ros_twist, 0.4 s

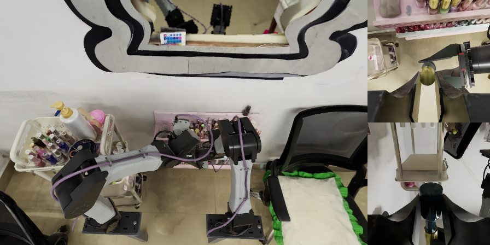R 280 -10 95, -5 92 -38, -100 -6 1, 27. L 278 -12 176, 70 -7 -71, -11 -99 -1, 20. Camera -97 -41 950, 55 1 -83, 3 -100 0

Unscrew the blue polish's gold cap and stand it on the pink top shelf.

right_twist: {linear: {x: 0.003, y: -0.002, z: -0.002}, angular: {x: 0.00, y: 0.00, z: 0.00}}
right_gripper: {position: 0.000}
left_twist: {linear: {x: 0.000, y: -0.002, z: 0.006}, angular: {x: 0.00, y: -0.02, z: 0.38}}
left_gripper: {position: 0.000}
